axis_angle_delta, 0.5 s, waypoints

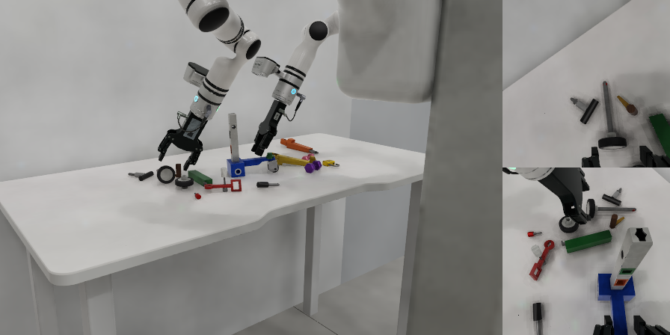R 390 -2 66, 20 39 -90, 89 -45 0, 31. L 442 218 62, 47 24 -85, -37 -82 -44, 57. Camera -465 763 318, 73 -63 -26, -65 -76 0

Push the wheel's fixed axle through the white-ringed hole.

right position: 0.7 1.4 -3.3; rotation: 0.36 -0.61 -0.70 0.6; gripper: 3.2
left position: 1.7 1.0 -3.3; rotation: 0.93 -0.37 0.03 1.5; gripper: 5.8
